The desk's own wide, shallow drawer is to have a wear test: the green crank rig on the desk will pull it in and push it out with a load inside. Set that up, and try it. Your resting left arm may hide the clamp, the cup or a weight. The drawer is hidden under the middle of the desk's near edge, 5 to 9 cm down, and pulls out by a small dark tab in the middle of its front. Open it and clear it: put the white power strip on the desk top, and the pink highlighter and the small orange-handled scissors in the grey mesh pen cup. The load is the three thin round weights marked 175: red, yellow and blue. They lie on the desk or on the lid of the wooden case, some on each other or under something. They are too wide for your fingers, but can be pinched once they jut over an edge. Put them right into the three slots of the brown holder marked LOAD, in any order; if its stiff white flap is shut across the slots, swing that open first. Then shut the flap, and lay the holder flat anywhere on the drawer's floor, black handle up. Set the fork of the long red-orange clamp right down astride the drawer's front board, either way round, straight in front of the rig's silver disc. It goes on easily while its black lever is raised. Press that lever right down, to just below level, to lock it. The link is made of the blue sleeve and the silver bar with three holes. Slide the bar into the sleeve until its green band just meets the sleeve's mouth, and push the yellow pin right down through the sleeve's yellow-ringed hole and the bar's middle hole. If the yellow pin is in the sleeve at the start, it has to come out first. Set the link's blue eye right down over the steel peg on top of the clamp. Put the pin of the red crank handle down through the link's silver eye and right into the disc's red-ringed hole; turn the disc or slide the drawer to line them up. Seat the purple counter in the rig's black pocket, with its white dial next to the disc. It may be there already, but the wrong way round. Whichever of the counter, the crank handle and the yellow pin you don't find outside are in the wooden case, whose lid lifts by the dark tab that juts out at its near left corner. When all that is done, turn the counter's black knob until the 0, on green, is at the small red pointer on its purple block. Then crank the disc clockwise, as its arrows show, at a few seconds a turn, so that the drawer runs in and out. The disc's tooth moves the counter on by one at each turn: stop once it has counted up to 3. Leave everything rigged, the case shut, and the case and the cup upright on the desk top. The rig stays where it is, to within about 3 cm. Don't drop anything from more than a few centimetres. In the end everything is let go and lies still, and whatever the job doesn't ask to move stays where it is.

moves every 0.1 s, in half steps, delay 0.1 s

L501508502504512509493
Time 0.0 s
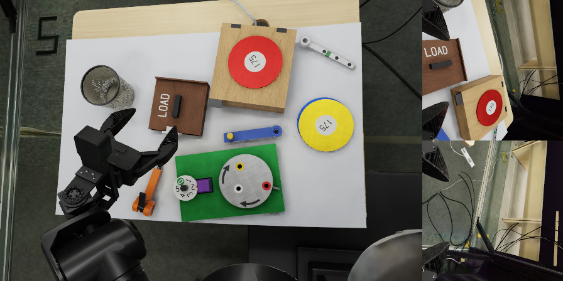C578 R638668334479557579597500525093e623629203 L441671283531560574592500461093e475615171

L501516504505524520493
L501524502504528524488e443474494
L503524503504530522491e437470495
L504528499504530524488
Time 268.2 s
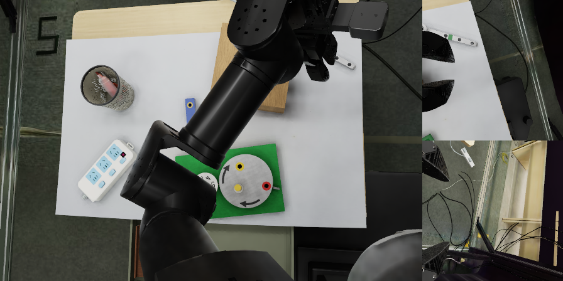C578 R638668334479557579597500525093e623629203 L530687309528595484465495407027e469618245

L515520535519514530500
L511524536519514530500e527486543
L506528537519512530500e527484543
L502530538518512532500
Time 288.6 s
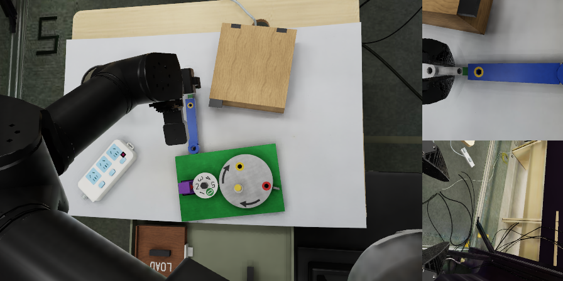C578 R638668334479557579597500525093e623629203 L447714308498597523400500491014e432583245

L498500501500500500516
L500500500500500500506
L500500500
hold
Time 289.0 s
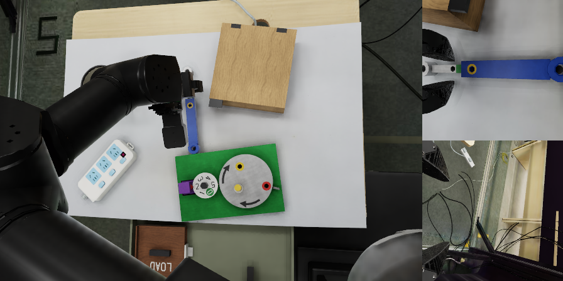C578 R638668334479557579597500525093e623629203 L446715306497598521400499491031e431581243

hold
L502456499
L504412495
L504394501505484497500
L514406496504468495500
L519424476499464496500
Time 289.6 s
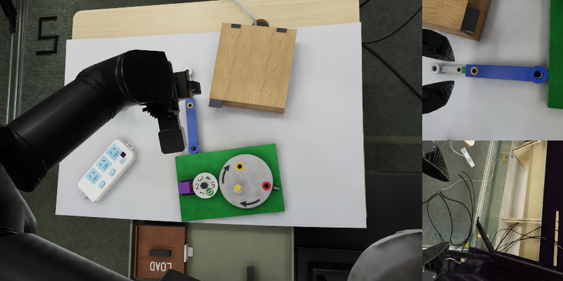C578 R638668334479557579597500525093e623629203 L448700299496599517402500480031e426574237

L520428472501464496500
L525446463501466496500
L527462456501466496500
L520476474501478496500
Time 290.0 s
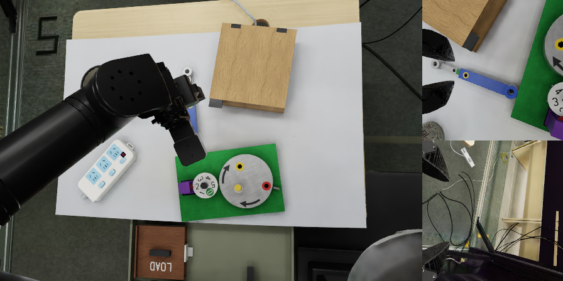C578 R638668334479557579597500525093e623629203 L454690289495599514410502455031e422568229

L521488469501480498500
L523492461501472498500
L525494461499480498500
L522494465499478498500
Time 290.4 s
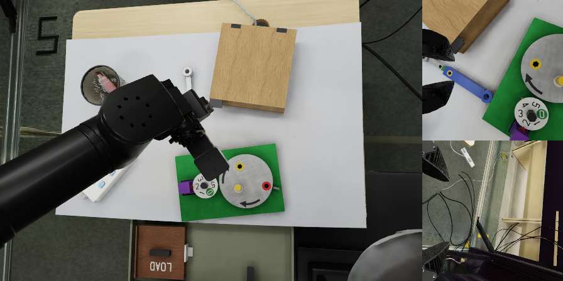C578 R638668334479557579597500525093e623629203 L459690280495599510418502443031e421566225

L528494458501470498500
L523496461499478498500
L526496460499478498500
L524494459501472498500
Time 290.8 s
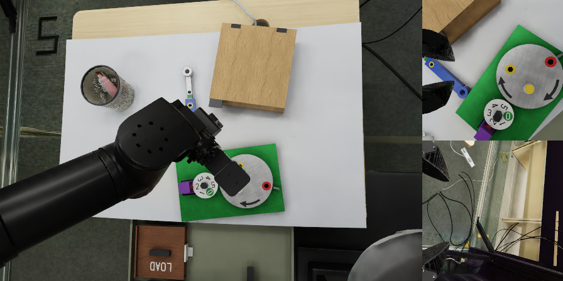C578 R638668334479557579597500525093e623629203 L465690269495600507432502427031e421566222

L528496460499478498500
L525496461499478498500
L531496457499472496500
L529496463499478496500
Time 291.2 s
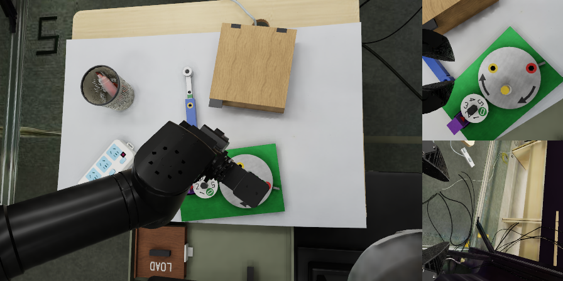C578 R638668334479557579597500525093e623629203 L470690259496600504445501417031e421567222

L527496464499480498500
L527496464501476498500
L529498463499478498500
L517498484501488498500
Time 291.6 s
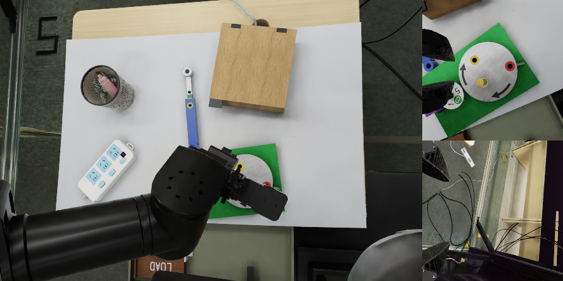C578 R638668334479557579597500525093e623629203 L475690249498600501458500409031e421569222

L514496494502490499500
L510496493502488499500
L513496489501490498500
L508496494502490501500
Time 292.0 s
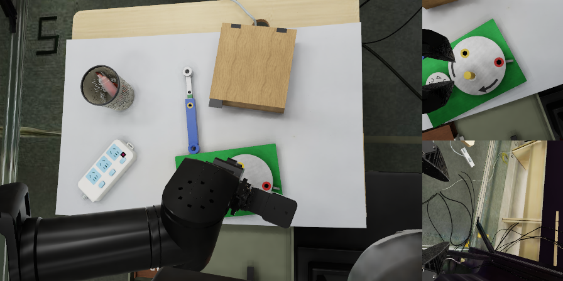C578 R638668334479557579597500525093e623629203 L478690245499600500465499406031e422571222

L508496500502492499500
L508496500502494499500
L502496507504494501500
L505496505502494501500
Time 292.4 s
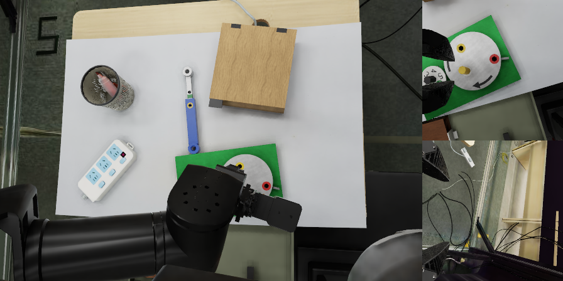C578 R638668334479557579597500525093e623629203 L479690242499600499470499405031e422573223

L505498504
L504496507504494499500
L502496509
L498496514
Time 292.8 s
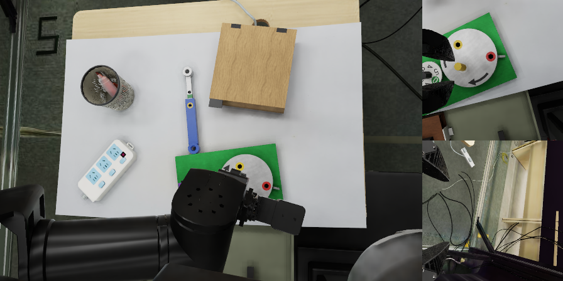C578 R638668334479557579597500525093e623629203 L481691240500600498472499404031e422574223

L495496517
L495496517
L495496517
L495496517
L495496517
L496496513
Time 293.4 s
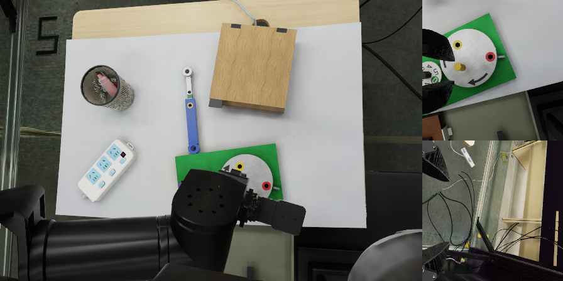C578 R638668334479557579597500525093e623629203 L480690241500600499472499404031e422574223

L497498510
L498498506
L498498506
L498500506
L501500504
L501500504
L499500504
hold
L501498504
L499498504
L499500504
L499500504
L500518506
L500532508
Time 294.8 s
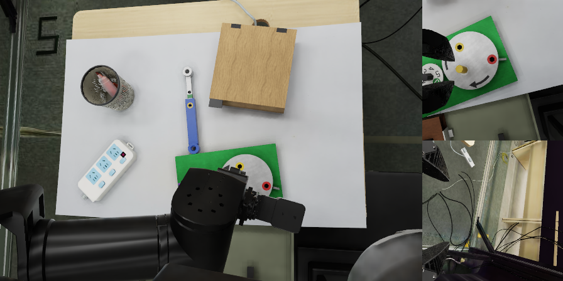C578 R638668334479557579597500525093e623629203 L480691242500600500473500404031e423575224

L500534508499502502500
L500520506
L501516502
L499518502
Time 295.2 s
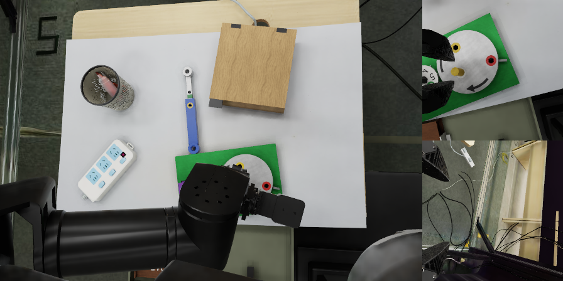C578 R638668334479557579597500525093e623629203 L480696243499600500472500404031e424578225

L499518502
L501510502
L501510502
L499512502
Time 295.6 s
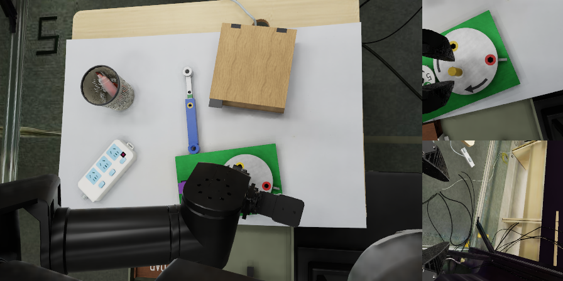C578 R638668334479557579597500525093e623629203 L480699243499600500472500404031e425579226

L499512502
L499512502
L501512502
L499508502
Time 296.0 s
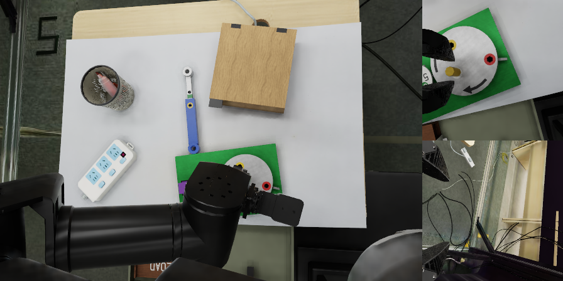C578 R638668334479557579597500525093e623629203 L480701243499600500472500404031e425580227

L501502502500500500469
L501500502500500500469
L501500502500500500478
L501500504502500501485
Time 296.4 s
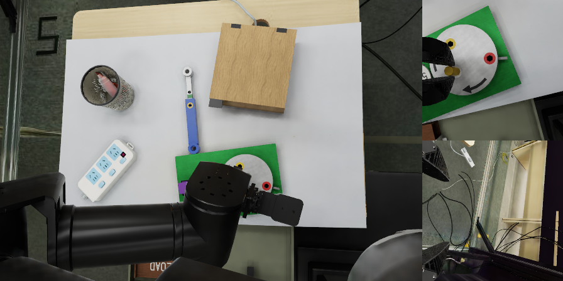C578 R638668334479557579597500525093e623629203 L480701243499600499472499404016e425581227

L501500504502500501485
L501500502500500500485
hold
L501500504
L501500504
L501500504
L501500502
L501500502
L501500502
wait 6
L501486502
L501470502
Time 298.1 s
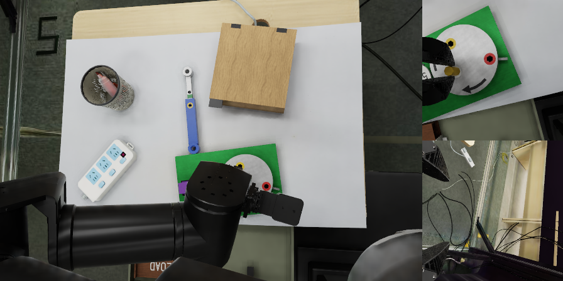C578 R638668334479557579597500525093e623629203 L480700243499600499472499404016e425579226

L500450506
L497438510
L479460529
L463486550
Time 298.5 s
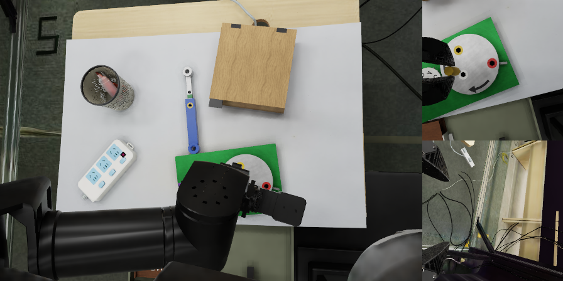C578 R638668334479557579597500525093e623629203 L480691245500600499471499404016e423575225

L452496567503500503490
L464498546
L467500545
L463502550500502500490
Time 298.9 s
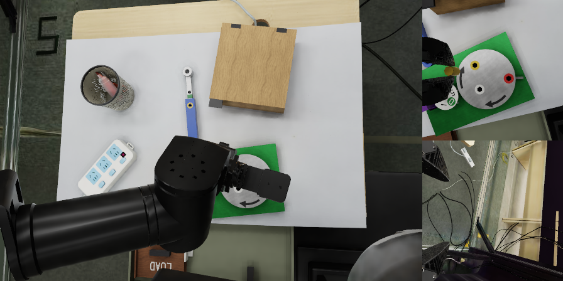C578 R638668334479557579597500525093e623629203 L474691255500600499471499404016e422570224

L451502569
L462502545
L465500544
L463502550498502501490
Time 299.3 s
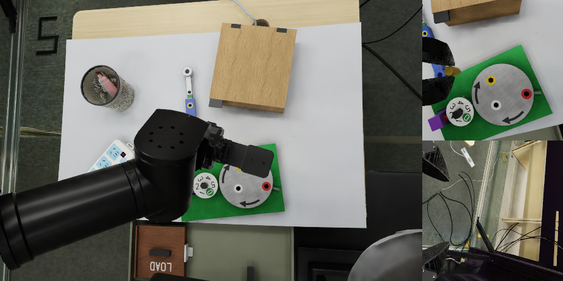C578 R638668334479557579597500525093e623629203 L467692266500600500469499405016e422569225

L452502567
L468502547
L469502543
L467502551
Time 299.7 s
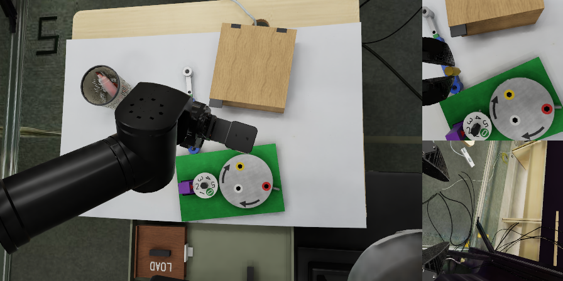C578 R638668334479557579597500525093e623629203 L461692275500600499468499405016e422569227

L454500568501500502490
L469500545
L472502540
L472504540500502500490
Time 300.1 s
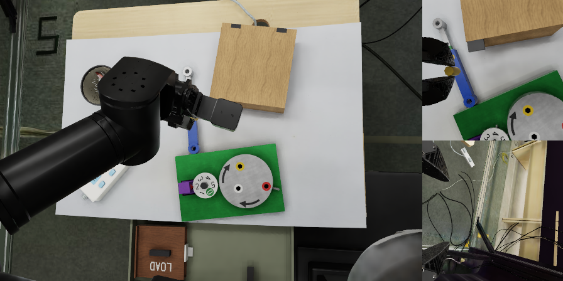C578 R638668334479557579597500525093e623629203 L454693286499600500468499405015e423570230

L468502547
L473502536
L479502529
L487502517
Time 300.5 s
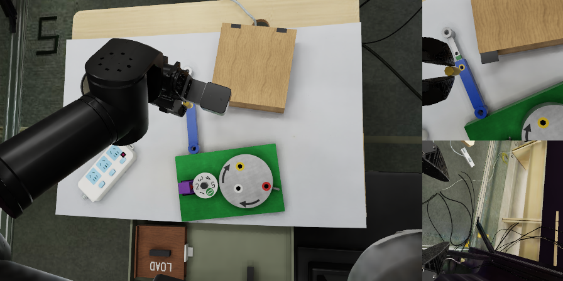C578 R638668334479557579597500525093e623629203 L450693293499600500467500406015e424571233

L493510509
L498516501
L496518499
L495516496
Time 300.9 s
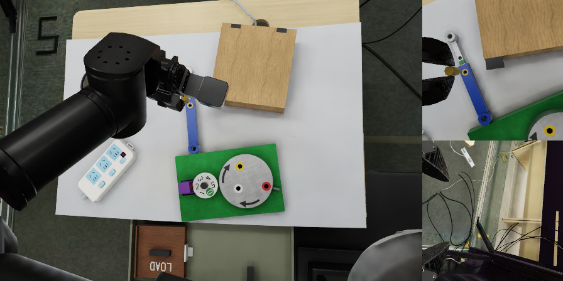C578 R638668334479557579597500525093e623629203 L449695295499600501467500406015e425573234

L497514497
L497514497
L497514495
L497514497
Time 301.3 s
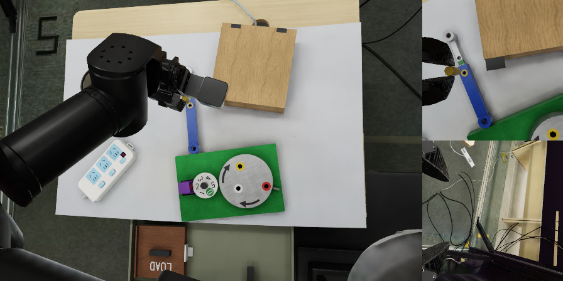C578 R638668334479557579597500525093e623629203 L449697295499600501467500405015e425574235

L497508495
L497504495
L498504493
L498504493
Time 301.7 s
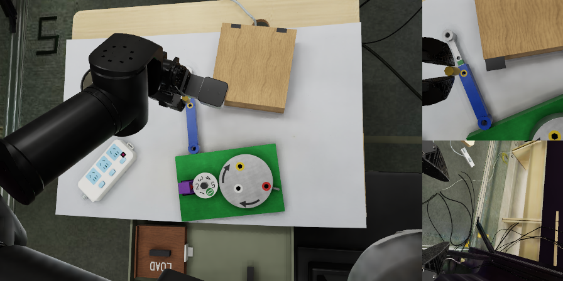C578 R638668334479557579597500525093e623629203 L449698295499600501467500406015e425574236

L498502493
L497502495
L497502495
L497502495
L497502495
L497502495
L497502495
L497502495
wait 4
L498508499
L496518499
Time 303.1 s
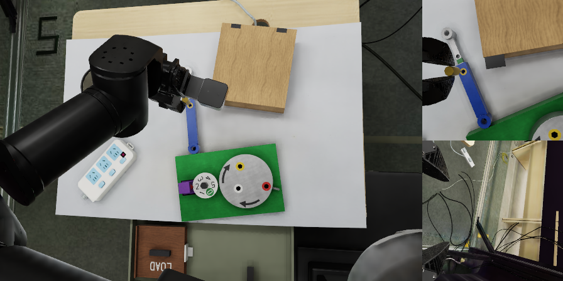C578 R638668334479557579597500525093e623629203 L448699295498600500468500405015e426575236

L500522500
L504522499
L504522501
L504520499
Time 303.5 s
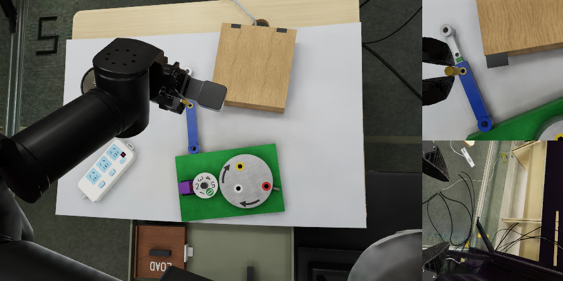C578 R638668334479557579597500525093e623629203 L447703295498600500468500405015e427577237

L504512501
L504510501
L504512501
L504514499
